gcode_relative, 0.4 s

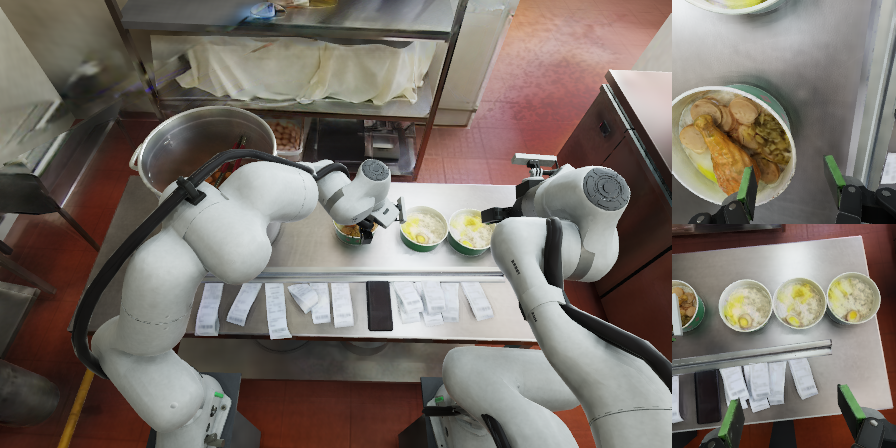R 343 -403 395, 46 -1 -89, 3 -100 3, 87. L 498 -89 101, 15 3 -99, -98 -14 -15, 66. Camera -189 -2 1129, 57 -1 -82, 2 -100 2

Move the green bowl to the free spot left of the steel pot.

T2 G91 G1 X-5.6 Y-3.2 Z-6.6 A-0.3 B-0.9 C0.6 S65.9
